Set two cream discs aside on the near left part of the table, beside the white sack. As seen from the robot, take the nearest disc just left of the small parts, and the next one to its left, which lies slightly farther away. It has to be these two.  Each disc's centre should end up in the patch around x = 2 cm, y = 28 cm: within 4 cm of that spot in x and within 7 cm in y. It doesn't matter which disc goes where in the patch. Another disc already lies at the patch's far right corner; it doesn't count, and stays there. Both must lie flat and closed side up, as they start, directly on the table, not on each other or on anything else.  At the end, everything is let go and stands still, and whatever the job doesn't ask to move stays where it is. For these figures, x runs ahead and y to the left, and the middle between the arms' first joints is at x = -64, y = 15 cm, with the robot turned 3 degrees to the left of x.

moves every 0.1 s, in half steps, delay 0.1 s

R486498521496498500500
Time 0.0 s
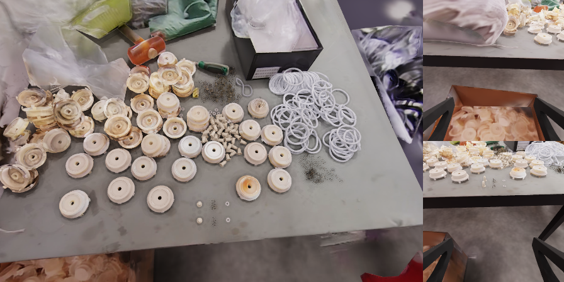C568 R510618205494537593600501506100e528616088 L394617196493535594600497508098e394616075

R472496544492498499500
R463484567494496500489
R450486572492494501489
R452496568490496501495
R466500544494496502500
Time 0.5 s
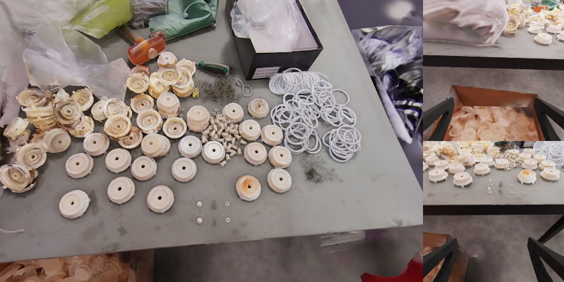C568 R503615217492544589600500508088e525616101 L394617196493535594600497508098e394616075

R466500544492496499494
R464504551488496499494
R450492572490494499500
R462488551496496502500
R464498545494498500493
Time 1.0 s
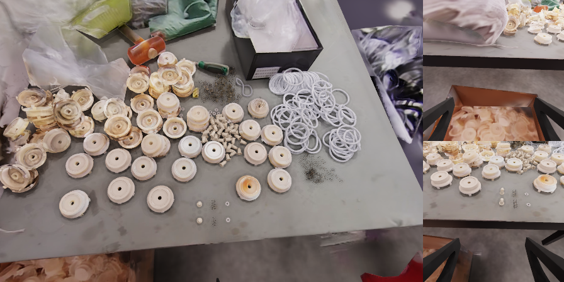C568 R496613230490550586599500511080e520613118 L394617196493535594600497508098e394616075

R462510549486496499493
R446498568486494499500
R462484551
R464498545494496500494e494476554
R466516549490496499494e495470560
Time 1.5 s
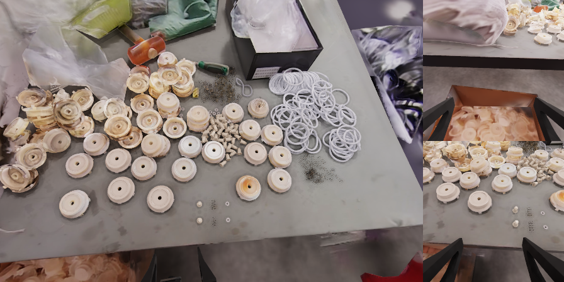C568 R488613240489556582599500513072e517609131 L394617196493535594600497508098e394616075

R463510561490494497500
R478496548494498500500
R479508536494498500500
R476518530494498502500
R476516530
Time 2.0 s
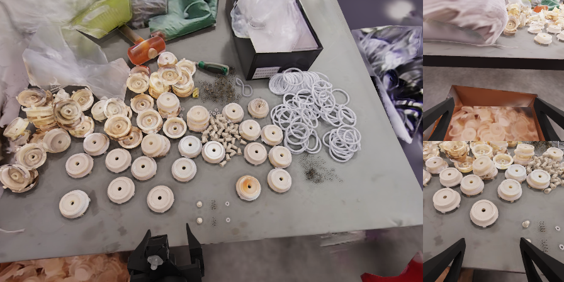C568 R484615251488561578599499516068e515603141 L394617196493535594600497508098e394616075

R478506528
R480506523498498502500e502480528
R483506515e506482523
R493506515
R507506519
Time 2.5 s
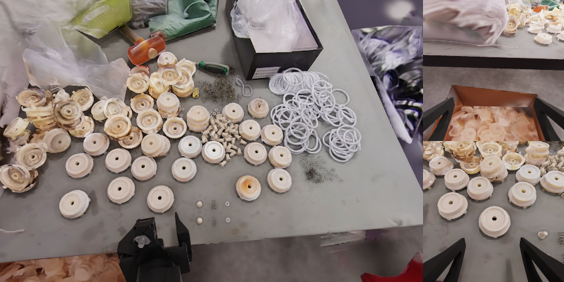C568 R479616255486561578598501517068e514600146 L394617196493535594600497508098e394616075

R509508519
R507506519498500498500
R505506514
R505502510
R504498506
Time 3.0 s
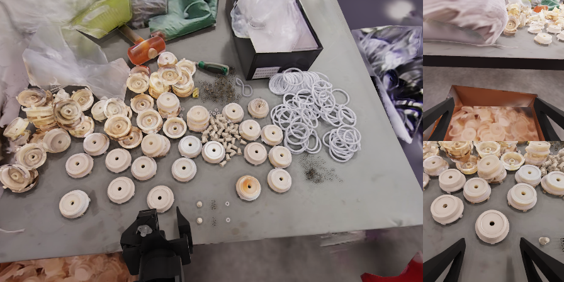C568 R479618258487562577599500517068e514598149 L394617196493535594600497508098e394616075

R504498506
R504498506
R506498504
R506498502
R506500502
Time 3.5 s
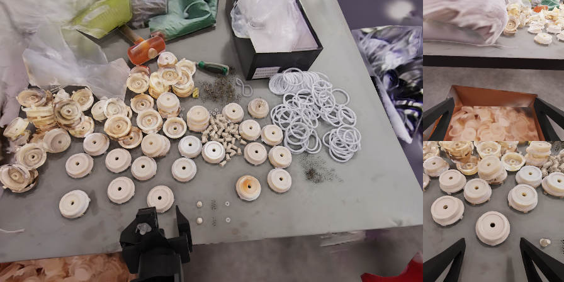C568 R479618258487562577599500517068e514598149 L394617196493535594600497508098e394616075

R504500502
hold
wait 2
R497508512
R494514522
R492518521
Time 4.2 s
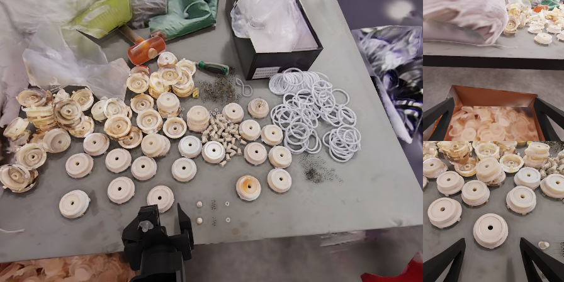C568 R480619261487561578599499517068e514597151 L394617196493535594600497508098e394616075

R489518515
R485518509
R486514503
R482510505
R479508506
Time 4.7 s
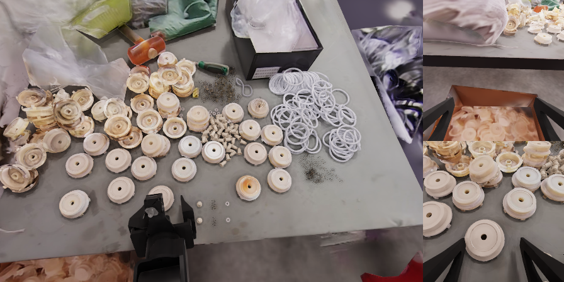C568 R481622264488562578599499516068e513593154 L394617196493535594600497508098e394616075

R477508508e497484516
R475508506e495486516
R486508503
R494506500
R494502500
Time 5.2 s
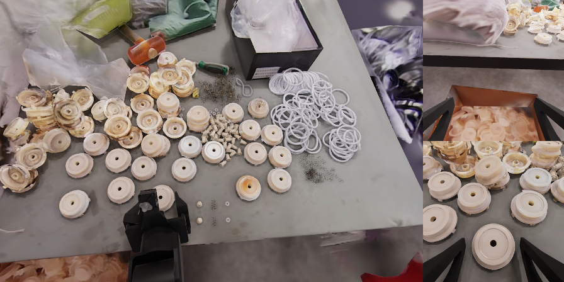C568 R478623266487562577598500517068e513591157 L394617196493535594600497508098e394616075

R492500499
R492500499
R494500500
R496500500
R496498500
R496498500
R494498500
R494498500
R494500500
R496500500
hold
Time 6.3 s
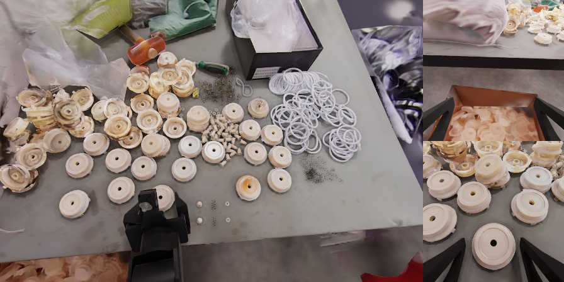C568 R477623266487562577598500517068e513591157 L394617196493535594600497508098e394616075

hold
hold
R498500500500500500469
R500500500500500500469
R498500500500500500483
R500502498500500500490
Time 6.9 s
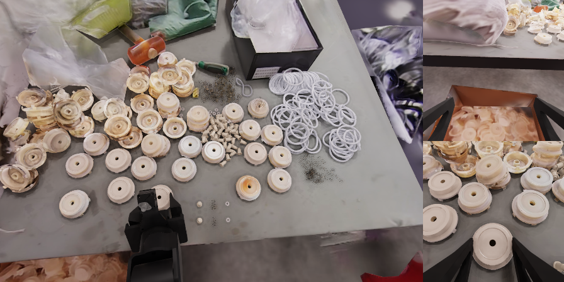C568 R477623266487562577598500518048e513591157 L394617196493535594600497508098e394616075

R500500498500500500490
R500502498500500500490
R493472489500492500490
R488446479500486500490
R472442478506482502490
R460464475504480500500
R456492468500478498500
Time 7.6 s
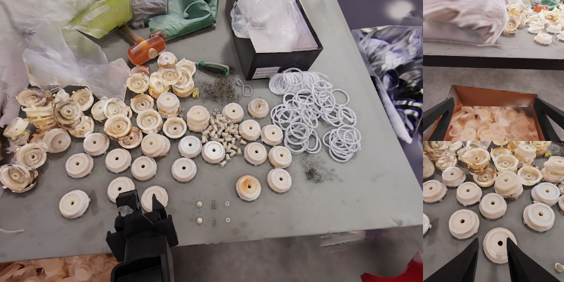C568 R469613263477562575596500529036e513592156 L394617196493535594600497508098e394616075

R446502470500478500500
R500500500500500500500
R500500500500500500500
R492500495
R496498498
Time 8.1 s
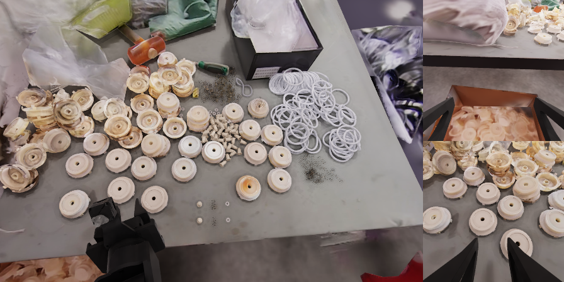C568 R464612261471561574593500537036e513592156 L394617196493535594600497508098e394616075

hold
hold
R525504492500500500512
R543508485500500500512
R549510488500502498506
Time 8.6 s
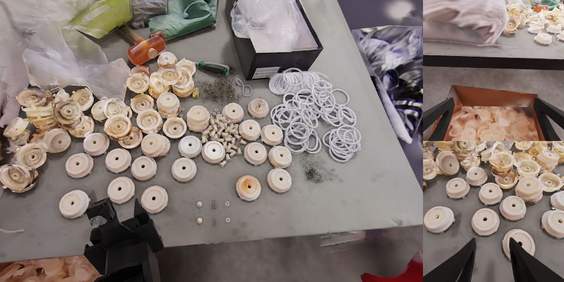C568 R464610260469560574592500538047e514592155 L394617196493535594600497508098e394616075

R555524486498504498515
R547522488498502500515
R545520489498502500508
R547518494
R541516493
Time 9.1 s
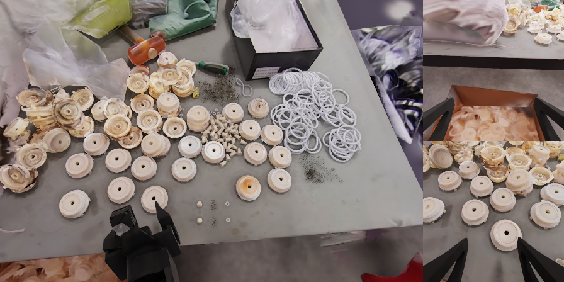C568 R472613258470561573592500538062e519594153 L394617196493535594600497508098e394616075

R533514493
R528518496
R526520502
R528524506
R530524506
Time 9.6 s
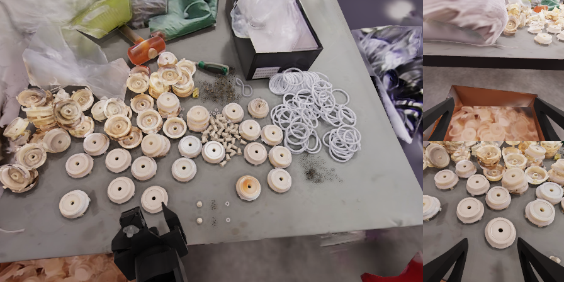C568 R474614258469560574592500539062e520595152 L394617196493535594600497508098e394616075

R528520504496504498500
R526510504
R522504504
R522504504
R522504504
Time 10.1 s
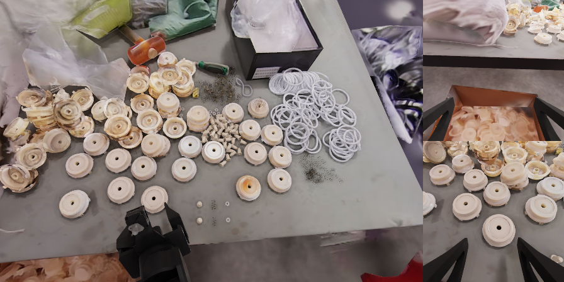C568 R475616258470562573593500538062e521595152 L394617196493535594600497508098e394616075

R518504503
R508502501
hold
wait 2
R497510512
R492518519
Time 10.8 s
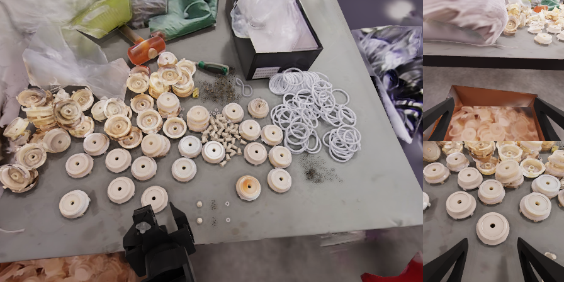C568 R477617259471561574593500537062e522594152 L394617196493535594600497508098e394616075

R488522521
R485520515
R479518510
R476512504
R472510502
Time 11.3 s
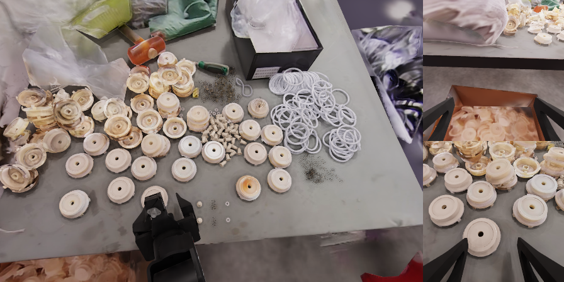C568 R479621264472562574594500535062e521591156 L394617196493535594600497508098e394616075

R469508506
R469510508
R469510508
R472510500
R476510494
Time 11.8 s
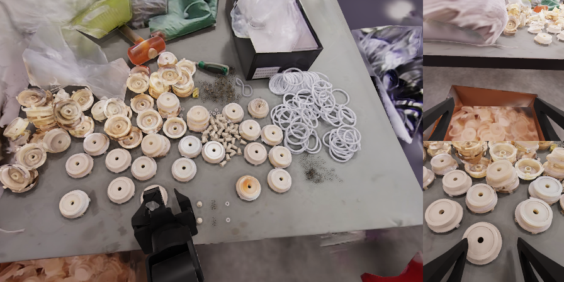C568 R478622267472561574594501535062e520589158 L394617196493535594600497508098e394616075

R477510492
R477510492
R477510492
R477510492
R481508492
R486508495
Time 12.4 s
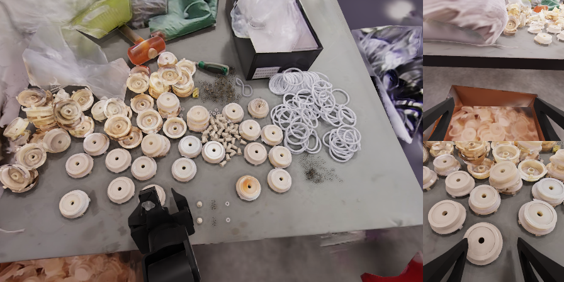C568 R476621266471561574593500536062e519589158 L394617196493535594600497508098e394616075

R494506496
R498506498
R498504498
R498504498
R498504498
R498504498
R498504498
R500504498
R500504498
hold
R500504498
R500504498
R501490492498500500506
R501474486498500500506
R496472480504500502514
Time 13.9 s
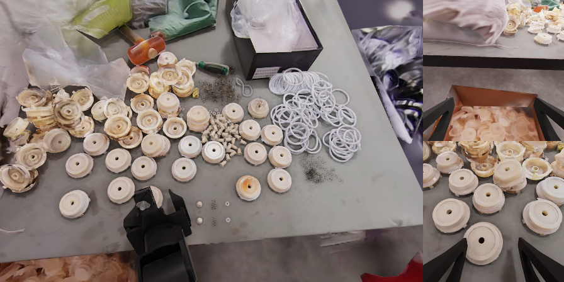C568 R475622265472564571593500537067e518589158 L394617196493535594600497508098e394616075

R492472475506500502511
R492480495506500502506
R490476519510500505500
R494482526508502503500
R500484526506502500500
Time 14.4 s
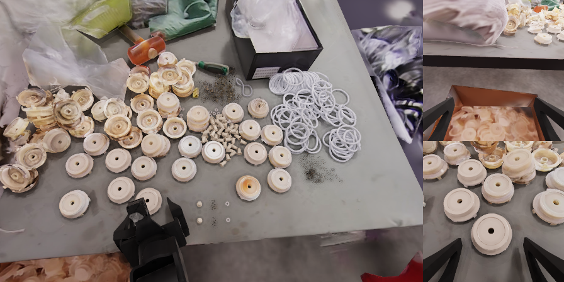C568 R472624261471564571593501537077e518592155 L394617196493535594600497508098e394616075

R502478522506500502500
R504476524508502503500
R504476526508502503500
R500478526506500502500
R500474524506502500500
